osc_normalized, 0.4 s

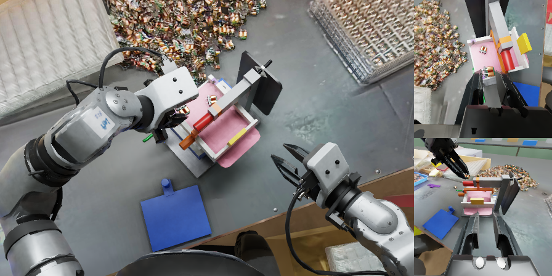R 241 -120 178, 66 63 -40, 69 -72 0, 22. L 319 53 169, 34 -49 -80, -88 -46 -9, 22. Camera 107 3 718, 28 0 -96, 2 -100 0

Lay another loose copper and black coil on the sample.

[0.000, 0.000, 0.000, 0.000, 0.000, 0.000, 0.45, 0.010, -0.015, -0.044, -0.007, -0.006, 0.006, 1.00]
